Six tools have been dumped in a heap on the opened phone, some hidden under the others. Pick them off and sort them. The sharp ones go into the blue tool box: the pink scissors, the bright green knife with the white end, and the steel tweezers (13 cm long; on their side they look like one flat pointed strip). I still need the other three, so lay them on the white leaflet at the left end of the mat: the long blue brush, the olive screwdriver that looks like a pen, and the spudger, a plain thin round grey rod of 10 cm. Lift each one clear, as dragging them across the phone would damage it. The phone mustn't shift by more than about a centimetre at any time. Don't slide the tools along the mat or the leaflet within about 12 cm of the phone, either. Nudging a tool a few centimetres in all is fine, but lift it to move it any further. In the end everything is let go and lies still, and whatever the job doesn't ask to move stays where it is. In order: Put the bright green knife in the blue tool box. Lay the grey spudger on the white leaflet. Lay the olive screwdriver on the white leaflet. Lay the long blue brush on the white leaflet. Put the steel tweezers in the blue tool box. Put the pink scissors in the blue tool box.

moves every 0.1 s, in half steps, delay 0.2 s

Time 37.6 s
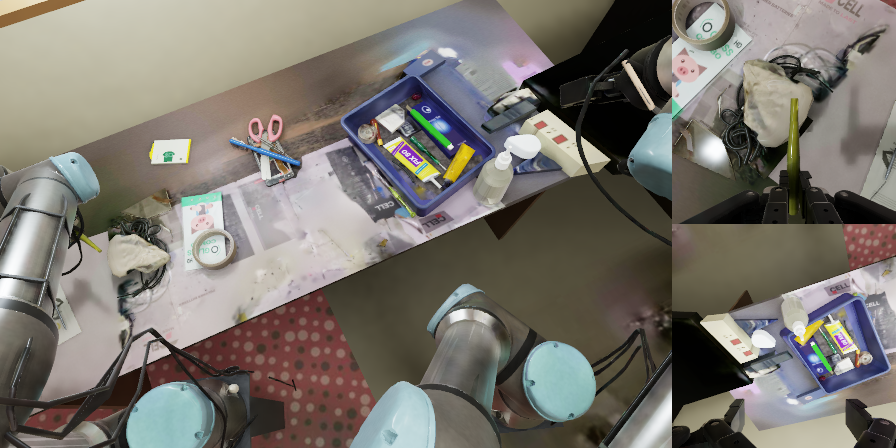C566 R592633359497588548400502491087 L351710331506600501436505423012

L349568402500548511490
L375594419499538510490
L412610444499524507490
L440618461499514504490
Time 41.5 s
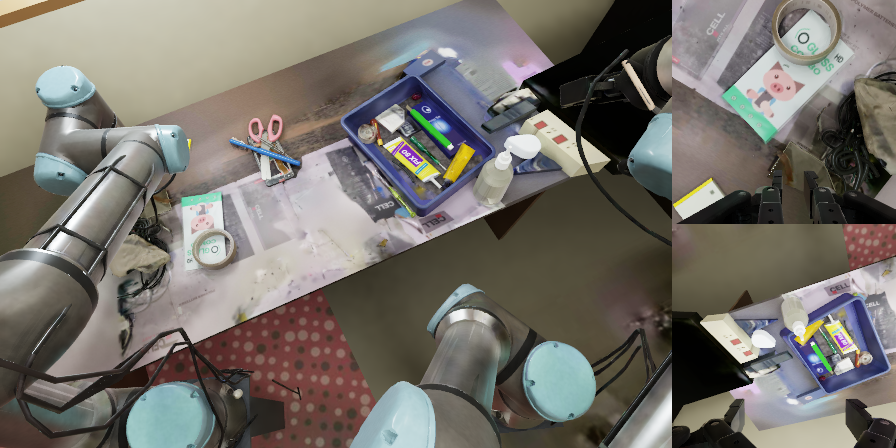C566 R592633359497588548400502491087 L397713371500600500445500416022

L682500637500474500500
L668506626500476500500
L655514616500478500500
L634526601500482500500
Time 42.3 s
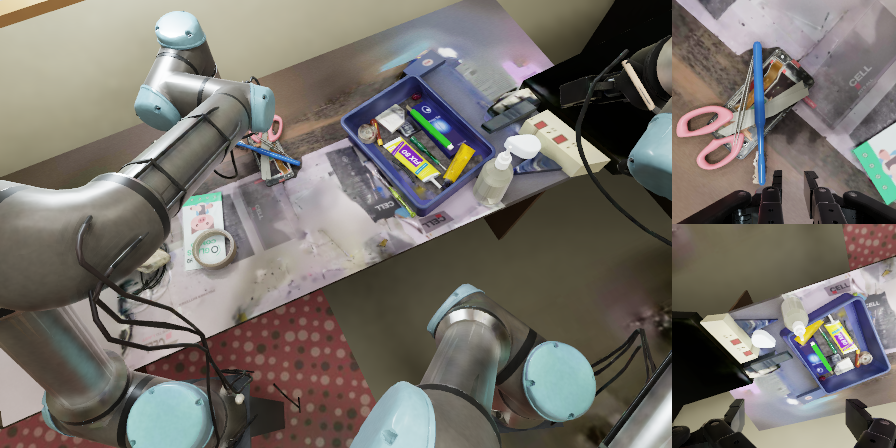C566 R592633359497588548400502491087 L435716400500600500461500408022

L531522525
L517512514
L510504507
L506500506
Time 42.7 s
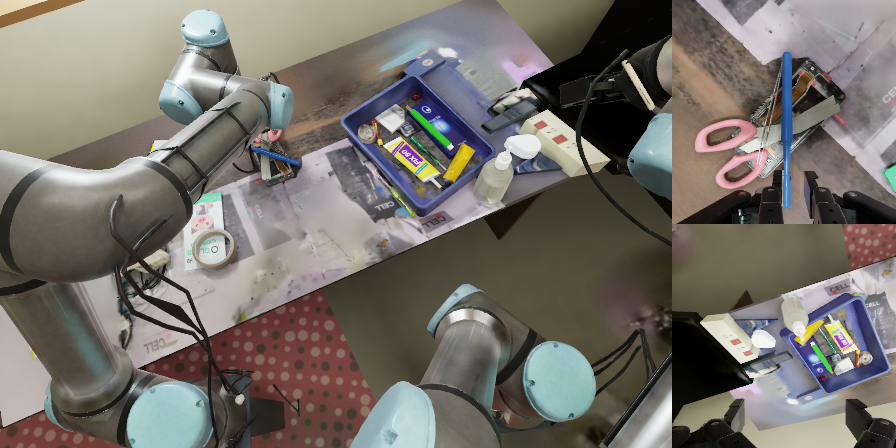C566 R592633359497588548400502491087 L441720404500600499464499407022

L503498503
hold
hold
hold
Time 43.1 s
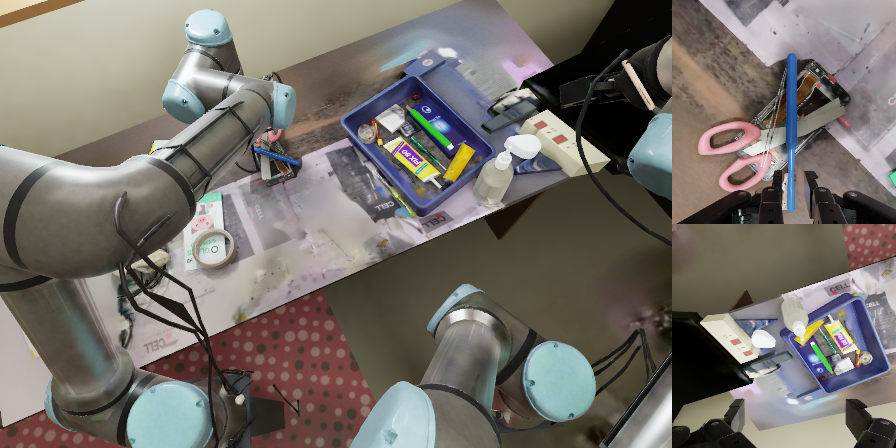C566 R592633359497588548400502491087 L441721405500600500464500407022

hold
L500526497
L501554496
L503574497
L501586496
L501576499
L500566497
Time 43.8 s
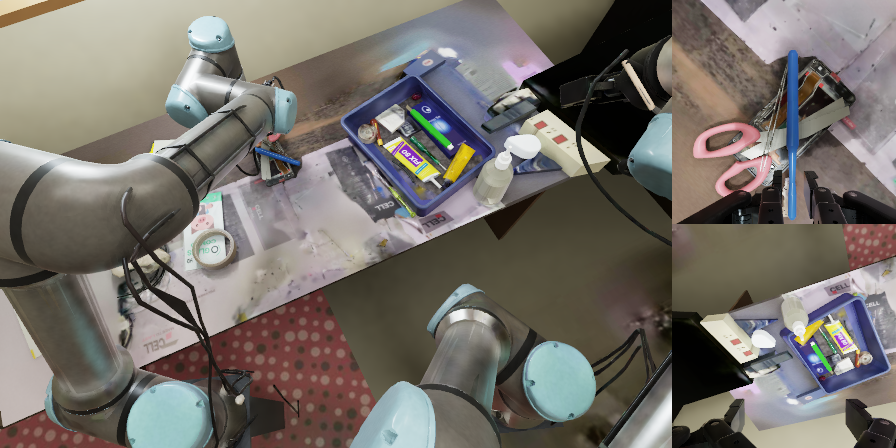C566 R592633359497588548400502491087 L442727405500600500464500407022

L500546497
L500532497
L500520497
L500512500
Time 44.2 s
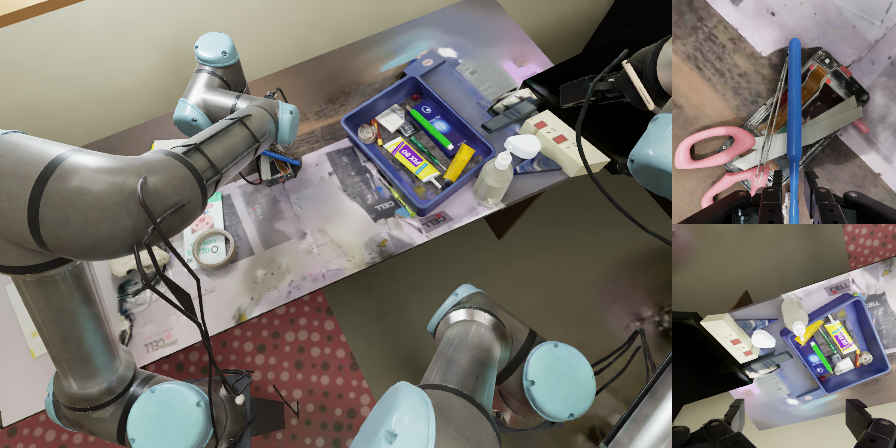C566 R592633359497588548400502491087 L442734405500600500464500407022

L500508500500500500477
L500504500500500500477
L500504500500500500477
L499502499
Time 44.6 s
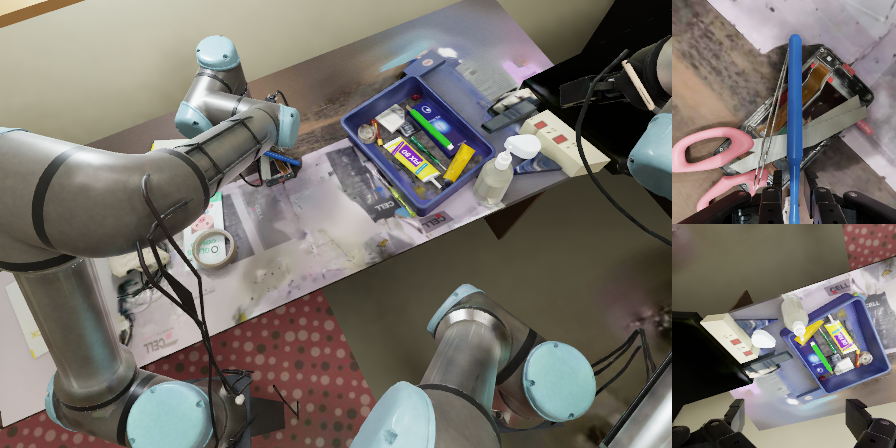C566 R592633359497588548400502491087 L442735405500600500464500407022

L500502497500500500489
L500502497500500500489
L500502497500500500489
hold
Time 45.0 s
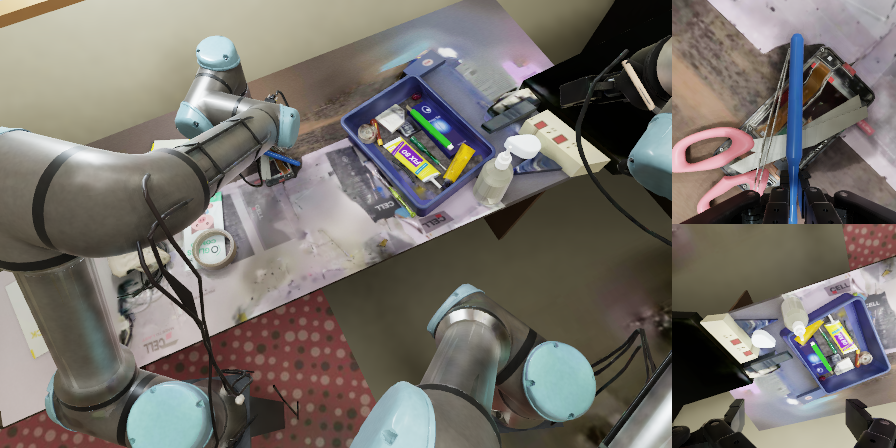C566 R592633359497588548400502491087 L442735405500600500464500407011

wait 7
L500482497
L500464497
L499426496
L499390499
L480372483
L464366468
L443388450
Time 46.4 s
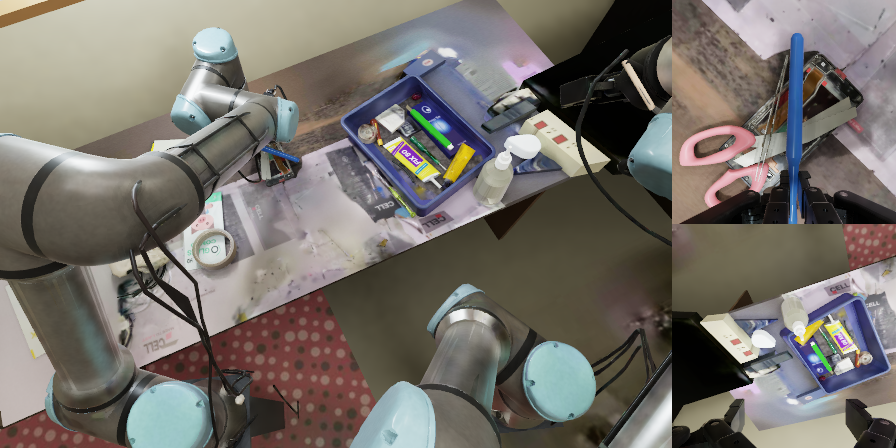C566 R592633359497588548400502491087 L442726404500600500464500407011

L430414437
L430442434
L432462436
L451476452
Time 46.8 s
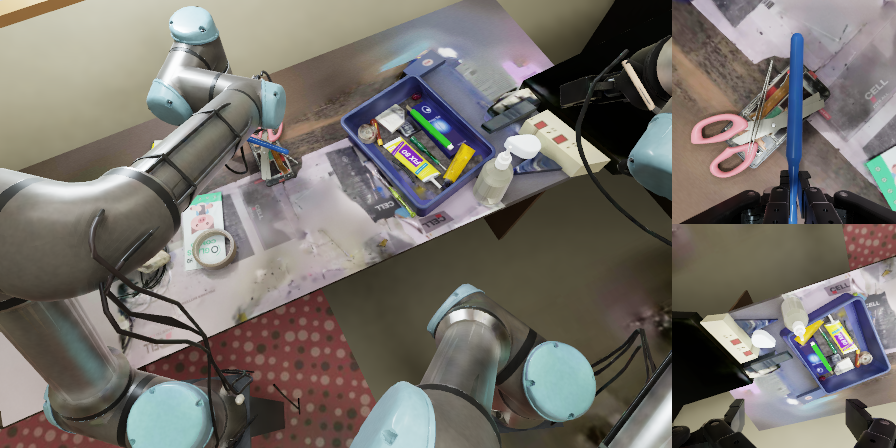C566 R592633359497588548400502491087 L435713399500600500464500407011

L467486468
L481492482
L490496490
L494498494
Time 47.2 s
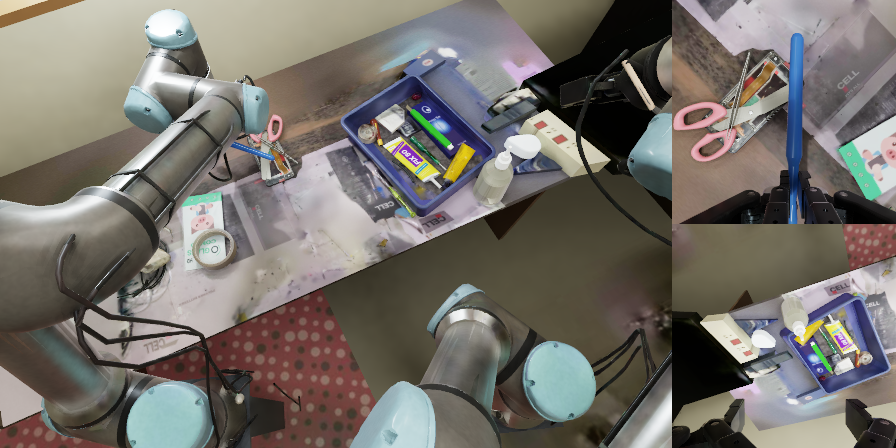C566 R592633359497588548400502491087 L430711393500600500464500407011

L497498497
hold
hold
hold
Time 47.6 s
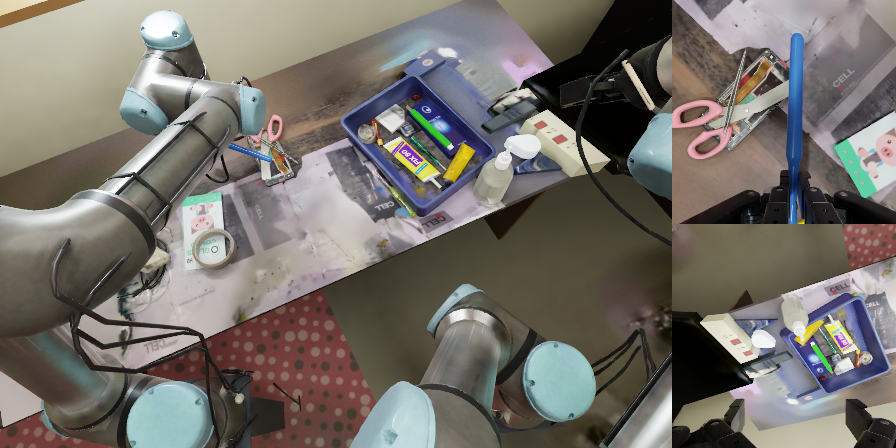C566 R592633359497588548400502491087 L429710393500600500464500407011

hold
L479500482500504500490
L454500464500506500490
L417502433500512500490
L389500411501518499490
L362500390501522499490
L343500374501526499490
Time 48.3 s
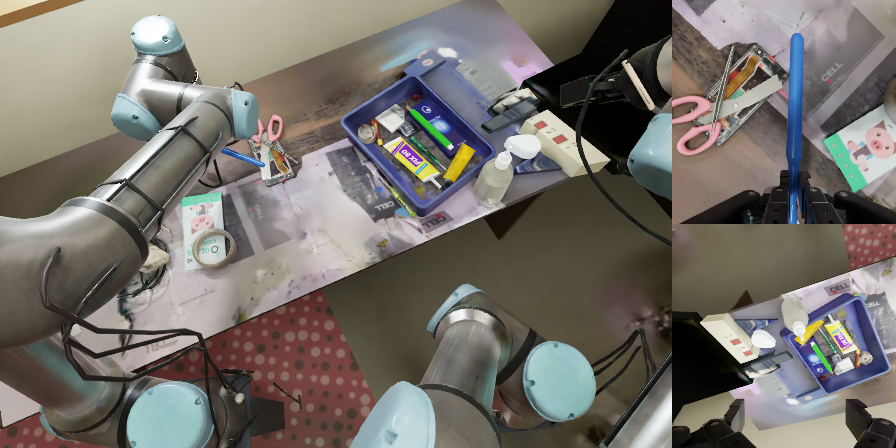C566 R592633359497588548400502491087 L422710387500600500461500408011

L332502363500528500490
L326502357500528500490
L323502355500528500490
L322502353501528501490
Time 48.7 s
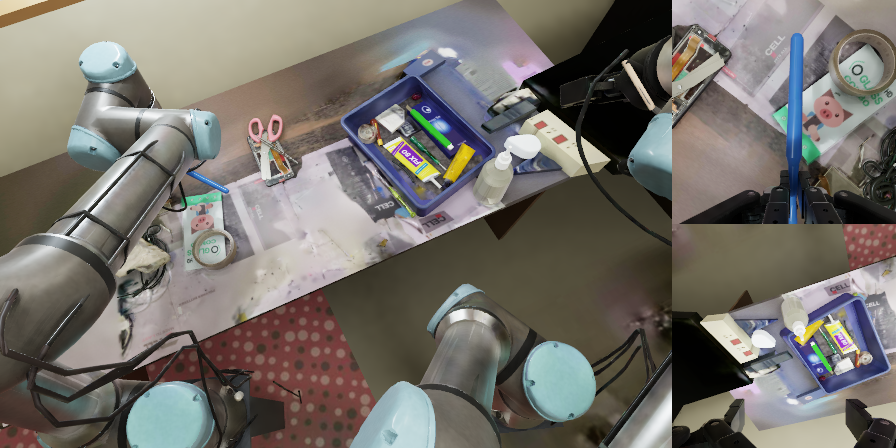C566 R592633359497588548400502491087 L400710370500600500450500414011

L322500353501530501490
L320500355501530501490
L319500353500530500490
L319502353500530500490
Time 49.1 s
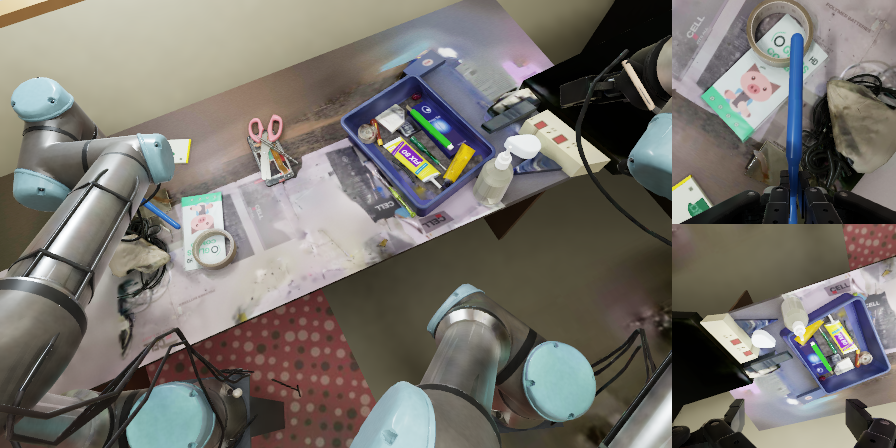C566 R592633359497588548400502491087 L378710352500600500440500420011

L320502352500528500490
L320502352500528500490
L320502352500528500490
L320502352500530500490
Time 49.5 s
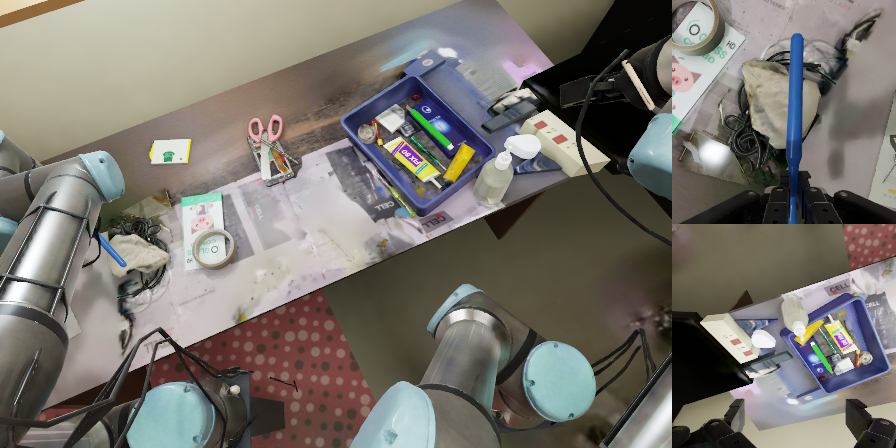C566 R592633359497588548400502491087 L359710337500600500431500427011

L328518359500528500490
L335536366500528500490
L362568387500522500490
L385594406500518500490
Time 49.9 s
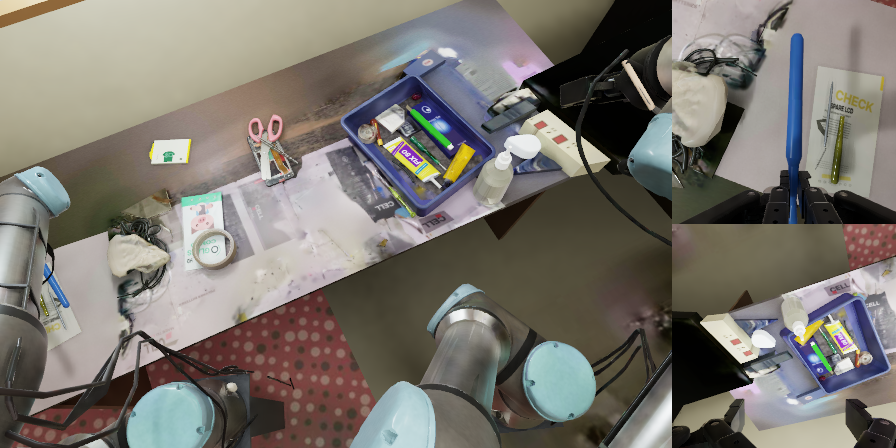C566 R592633359497588548400502491087 L336712318500600500422500437011

L419610434500512500490
L446618455500508500490
L469610472
L481600485
